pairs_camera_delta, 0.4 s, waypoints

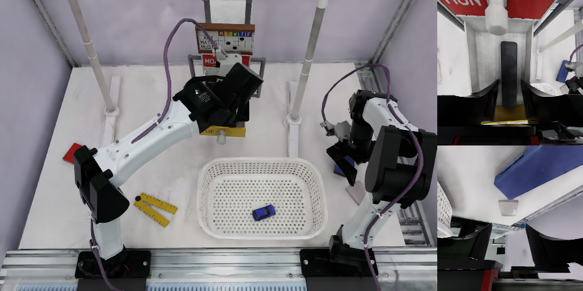R 416 83 947, 13 67 73, 88 -43 23, 80. L 30 -96 846, 11 -33 94, 99 1 -11, 50. Camera 944, -2 -51 -86

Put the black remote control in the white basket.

R: position x=+0 y=+0 z=+0 rotation rx=-0.1 ry=+0.1 rz=-0.1 grip=+1 | L: position x=-7 y=+1 z=+0 rotation rx=+0.9 ry=+0.2 rz=+0.5 grip=+1
